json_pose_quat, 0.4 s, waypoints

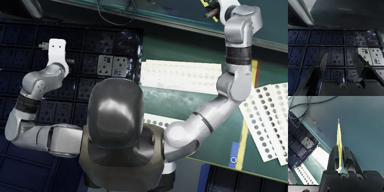R 399 -220 278, 60 42 -68, 56 -83 -2, 8. L 314 215 99, 71 -3 -70, -4 -100 0, 57. Camera -133 -55 1151, 29 1 -96, 4 -100 0
{"right": {"position": [0.399, -0.220, 0.278], "rotation": [0.127, -0.878, -0.263, -0.378], "gripper": 0.008}, "left": {"position": [0.314, 0.215, 0.099], "rotation": [0.007, 0.922, -0.018, 0.388], "gripper": 0.057}}

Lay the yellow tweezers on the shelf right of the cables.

{"right": {"position": [0.416, -0.234, 0.241], "rotation": [0.092, -0.905, -0.240, -0.339], "gripper": 0.002}, "left": {"rotation": [0.008, 0.922, -0.018, 0.387]}}
